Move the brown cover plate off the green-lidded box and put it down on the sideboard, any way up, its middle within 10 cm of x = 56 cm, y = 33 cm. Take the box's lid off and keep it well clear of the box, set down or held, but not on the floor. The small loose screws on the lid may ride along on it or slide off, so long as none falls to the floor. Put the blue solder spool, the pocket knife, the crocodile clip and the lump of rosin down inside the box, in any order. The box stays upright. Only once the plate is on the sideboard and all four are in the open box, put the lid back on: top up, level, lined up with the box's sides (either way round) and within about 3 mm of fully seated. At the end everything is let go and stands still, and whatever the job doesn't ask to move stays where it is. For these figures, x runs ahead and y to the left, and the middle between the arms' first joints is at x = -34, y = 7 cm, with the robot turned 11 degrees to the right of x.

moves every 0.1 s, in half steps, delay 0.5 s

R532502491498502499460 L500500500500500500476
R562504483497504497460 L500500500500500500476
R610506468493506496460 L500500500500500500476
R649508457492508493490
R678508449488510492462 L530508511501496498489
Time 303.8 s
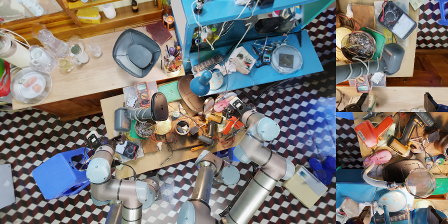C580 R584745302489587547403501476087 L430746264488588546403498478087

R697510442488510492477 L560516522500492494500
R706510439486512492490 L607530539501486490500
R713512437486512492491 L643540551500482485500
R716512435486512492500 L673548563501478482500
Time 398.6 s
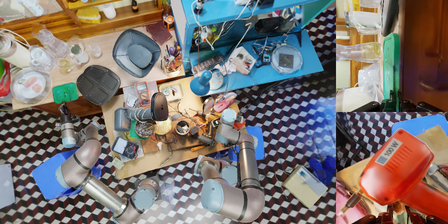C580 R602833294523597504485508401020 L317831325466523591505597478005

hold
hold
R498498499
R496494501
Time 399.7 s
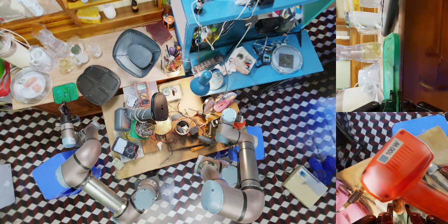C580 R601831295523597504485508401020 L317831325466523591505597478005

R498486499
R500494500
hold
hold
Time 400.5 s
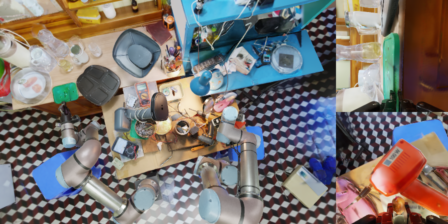C580 R600822295523597504485508401020 L317831325466523591505597478005

R481444473505506504490
R462420461510512509490
R445406454511516512490
R425418452516520515490
R407432455520524518490
R377460459527530521490
R352484464533536522490
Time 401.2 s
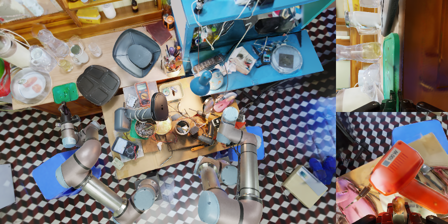C580 R599819294523597505484508402020 L317831325466523591505597478005

R328502475546542522490
R314512488554548521490
R317512505557550519490
R325512520557550517490
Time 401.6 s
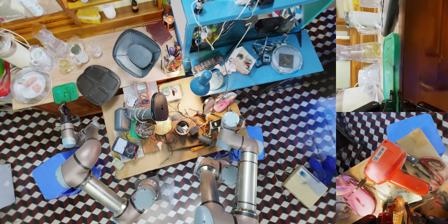C580 R591809289518598509475513404020 L317831325466523591505597478005

R343512534551546517490
R359512545545542518490
R372512558536536519490
R383512569530532519490
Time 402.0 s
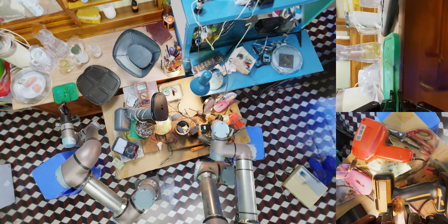C580 R572808286513596524459527413020 L317831325466523591505597478005

R396510582522526523490
R406512591517524526490
R415518610515520534490
R422524627513520541490
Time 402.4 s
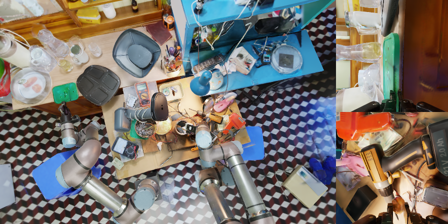C580 R553809290513590542441541431019 L317831325466523591505597478005

R423538650511518553490
R424550669511516562490
R426564668508514563490
R428574662506510562490
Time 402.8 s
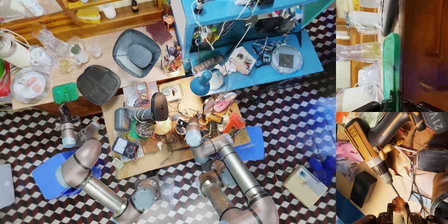C580 R541810299510586550429542443019 L317831325466523591505597478005

R438580638503508553490
R446582617499506544490
R459580588499504531490
R469578568498502520490
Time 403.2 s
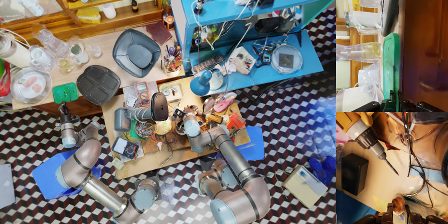C580 R531814316497584554418529451019 L317831325466523591505597478005

R479578550498500512490
R486576540500500508490
R491562529
R494548519
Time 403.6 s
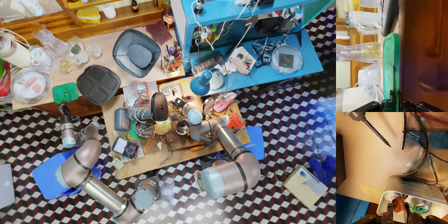C580 R523824334480581555412510454019 L317831325466523591505597478005

R497530511
R498518506
R499510504
R499506502
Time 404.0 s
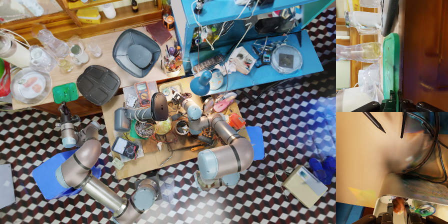C580 R520833341475580555411504455019 L317831325466523591505597478005

hold
hold
hold
hold
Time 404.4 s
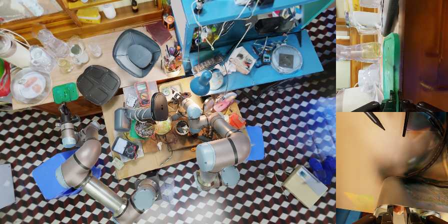C580 R520837342474579555411503455019 L317831325466523591505597478005

hold
hold
R500498500500500500514 L501488498
R500498500500500500511 L501474496
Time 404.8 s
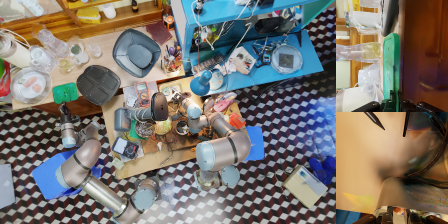C580 R520838343474579555411503455019 L317831325466523591505597478005

R503476489500500500511 L500454494
R509454476500500500511 L500438492
R515440465501502498509 L501418490
R517436457499504498500 L502404488
R529442440497512495500 L513396485
R540448424496520493500 L524392484499502498495
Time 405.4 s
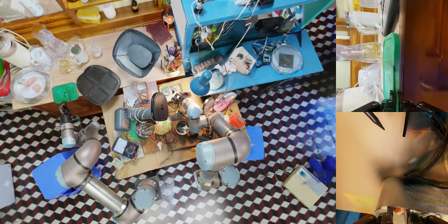C580 R520838343474579555411503455020 L317830325467523591505597478005

R560452397494530492500 L558390480497504495495
R580454374493538494500 L589390477496506493495
R602456355491542495500 L628386472496508493495
R618456343490544499500 L656380468495508490495
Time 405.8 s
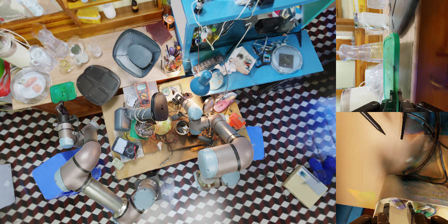C580 R521832339475579555411503455030 L317821324467523591505597478005

R622454345487540502500 L676378463495508490495
R623452349486536504500 L687376462493508489495
R626442358482532505500 L695376463495506490495
R628432365477528508500 L698378461494506492495
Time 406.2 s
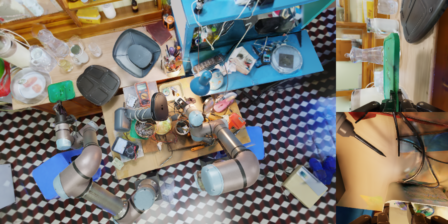C580 R528825328483581556406504465030 L323808322468524592507597477005

R639422377470526508500 L701380462494506492495
R649416388466524509500 L703382463494506492495
R663412401464526510500 L705384464495506494495
R677406413462528509500 L705386464495506494495
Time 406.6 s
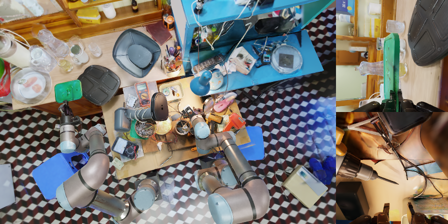C580 R542819310492584554402503481030 L342793318472528592510596474005

R689406427464530510500 L706390468495504496495
R698408438466530509500 L707394470494504498495
R703410448472532508500 L711400478494504500495
R708412456477534508500 L715408485493504502495
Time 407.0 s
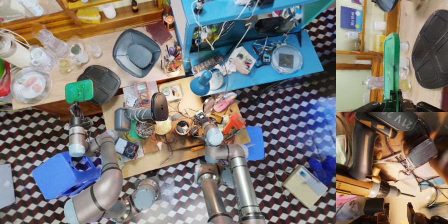C580 R559810296496589544400499493030 L367778314476531592512595471005

R710412461482534505500 L720420499492504506495
R713412464486536504500 L723432509489504507495
R715412466491536503500 L725448522488504511495
R717412467495538503500 L727460529487504515495
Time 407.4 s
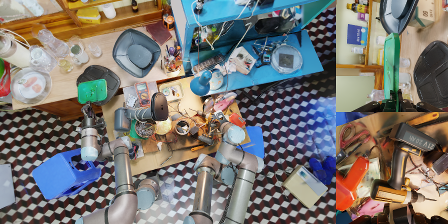C580 R582799287497595531400495505030 L392765311478533592513594469005

R716414469498538501500 L728474539487504517495
R718414470500540500500 L728482546486504519495
R719414468500540500500 L729494552487504521495
R719412468502540499500 L729504557487504521495
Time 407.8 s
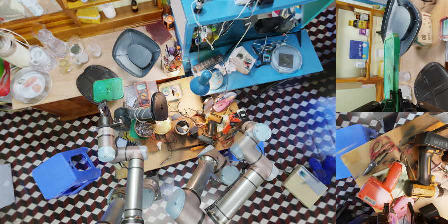C580 R607789283499597523402494520030 L418755311479536591511593465005

R717412465502540499500 L724522559489504522495
R717410465504540499500 L718536559491504522495
R713412466504538499500 L714556560496504522495
R708414467504538499500 L710574559499506523495
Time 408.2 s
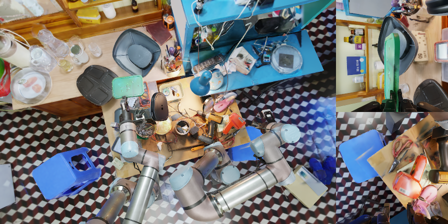C580 R633778279502598521407494536030 L445751315478540589505591460005

R693420468504534499500 L703592553502506520495
R676428470504532499500 L699606545506504516495
R650438474504528499500 L679616529507502511495
R626448477502524499500 L661622513509500505495
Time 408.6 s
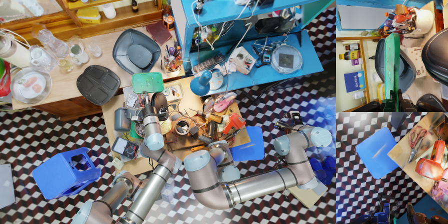C580 R659767276506597522414494551030 L472754322476543587496589455005

R588464485502516501500 L629628495509498498495
R555478490502510501500 L601634478508496494495
R531488495 L566636470507494490495
R515494498 L539636466504492487495
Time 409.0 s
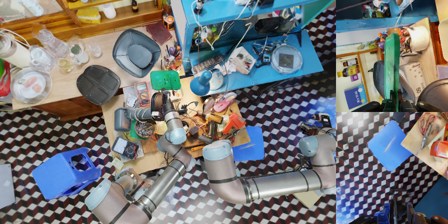C580 R683757272509597523422493563030 L496764329474541588487589455005

R507498498 L514628475502492486495
L496618484500490485495
L478612504496490484495
L463608520493490483495
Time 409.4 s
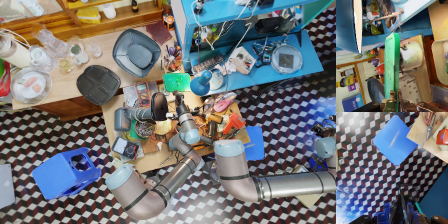C580 R695752270511597523428492568030 L513779330473537589487590458004

L446606540491488483495
L435606556487488479495
L434594560489490482495
L438582559489490482495
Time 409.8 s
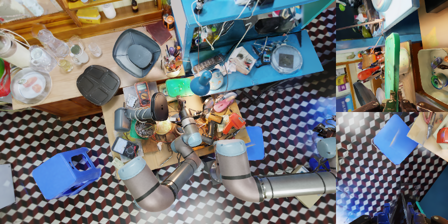C580 R696752269511597523428492569030 L516794326473538588494591459004

L455558545493494488495
L470538529496496493495
L485520516
L493510508
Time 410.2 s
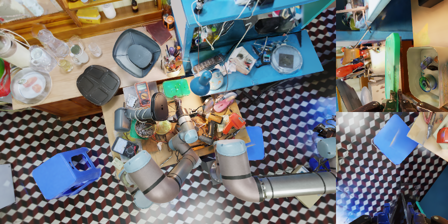C580 R696752269511597523428492569030 L510807330472543586502590456004

L496504505
L499502504
hold
hold
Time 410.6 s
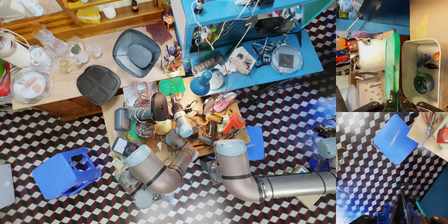C580 R696752269511597523428492569030 L505815336472548583509588453004

hold
hold
hold
L498520491494500498495
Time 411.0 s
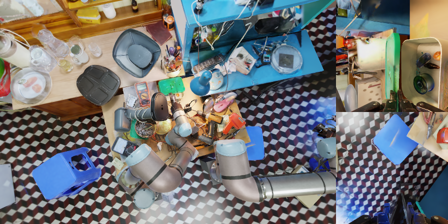C580 R696752269511597523428492569030 L504816337472548583509588453004

L496538484490500497495
L499558477484500497495
L500572473478500496495
L501576469472500496495
L504574466468500495495
L502560471473500494495
L503544476476500495495
L501528484484500497494
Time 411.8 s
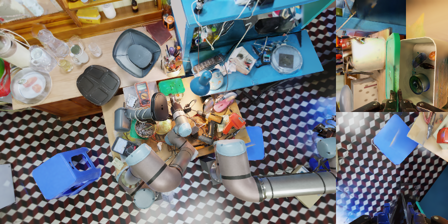C580 R696752269511597523428492569030 L504819335472551581510586450004

L499516489490500499493
L500508494
L499504498
L501502498
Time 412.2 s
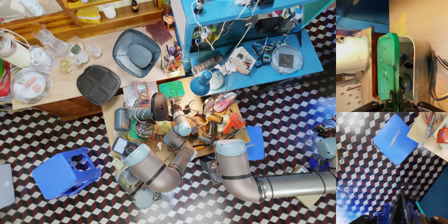C580 R696752269511597523428492569030 L504828332473560575512579440006

hold
hold
L500500500500500500529
L500500500500500500529
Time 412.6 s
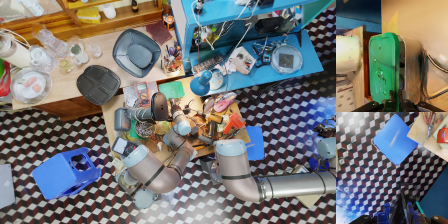C580 R696752269511597523428492569030 L504830331474564572513576436006

L500500500500500500529
L500500500500500500529
L500500500500500500520
L500500500500500500506
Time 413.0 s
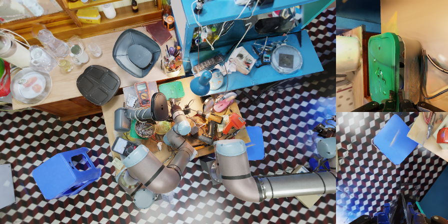C580 R696752269511597523428492569030 L504830331474565572513576436006

hold
hold
hold
hold
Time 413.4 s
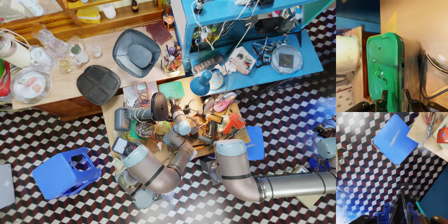C580 R696752269511597523428492569030 L505831330474565571513576436032

hold
hold
hold
hold
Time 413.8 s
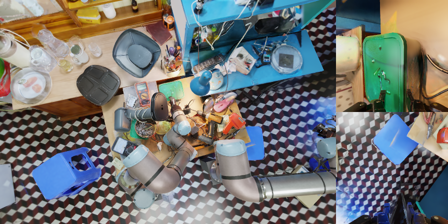C580 R696752269511597523428492569030 L505831330474565571513576436035

hold
L500480500498498499500
L498462499496498501500
L498450508491494503500
L495444515484492506500
L497456530482494511500
L498468541481496515500
L502484563479504523500
L505494581476508530500
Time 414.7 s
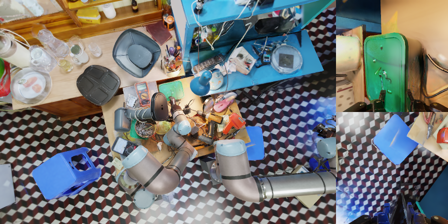C580 R696752269511597523428492569030 L504829330473565571513575435035

L507504588476512532500
L507510588478512533500
L504520578482510526500
L501528567486508519500
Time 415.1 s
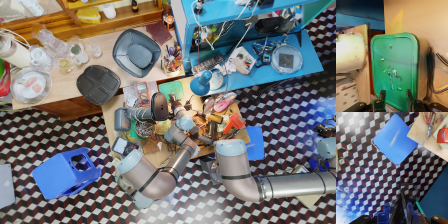C580 R696752269511597523428492569030 L504823333469569566512571431035

L498530549490506512500
L498528535494504507500
L498520520
L499514510
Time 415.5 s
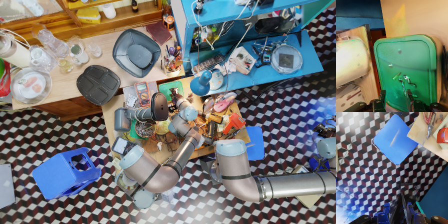C580 R696752269511597523428492569030 L505823343463571560500565424035

L500508506
L499504502
hold
L499504502
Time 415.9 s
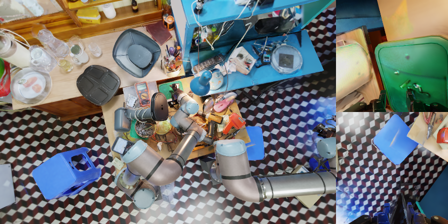C580 R696752269511597523428492569030 L505826350460571558494561421035

L500508500
L500510500
L500510500
L500510500
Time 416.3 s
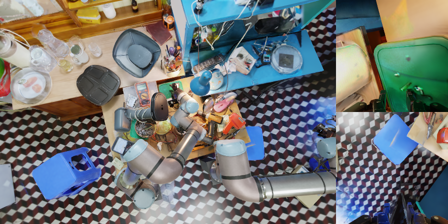C580 R696752269511597523428492569030 L505827351460571558494561421035

L500512500
L500512500
L499512498
L499512498
L499514498
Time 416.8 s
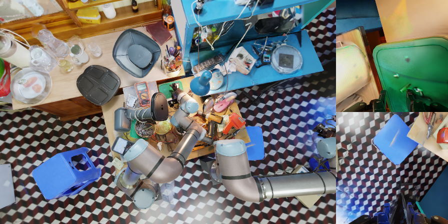C580 R696752269511597523428492569030 L505828351460571558493561421035

L499512498
L499510498
L499508498
L499508498
